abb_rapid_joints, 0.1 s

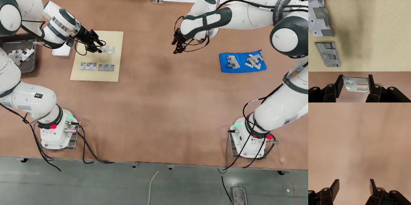R joints 26 18 14 -123 22 151 101, 451 -105 130, -2 33 -94, -99 -15 -3, 62. L joints -9 9 -3 -142 -59 143 -51, 452 345 99, 2 -55 -84, 100 2 1, 52. Camera -285 1 1067, 37 0 -93, 4 -100 2
T_ROB_R: MoveAbsJ [25.5,18.1,14.0,-123.4,22.0,151.1,101.0], vmax, fine, tool0;
T_ROB_R: g_MoveTo 62.2;
T_ROB_L: MoveAbsJ [-9.3,8.6,-2.8,-141.9,-59.2,143.4,-50.8], vmax, fine, tool0;
T_ROB_L: g_MoveTo 51.6;

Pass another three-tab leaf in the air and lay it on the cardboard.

T_ROB_R: MoveAbsJ [22.8,14.6,13.6,-127.5,22.6,151.1,95.5], vmax, fine, tool0;
T_ROB_R: g_MoveTo 62.7;
T_ROB_L: MoveAbsJ [-6.6,14.5,-2.9,-139.7,-66.5,140.9,-41.5], vmax, fine, tool0;
T_ROB_L: g_MoveTo 32.0;
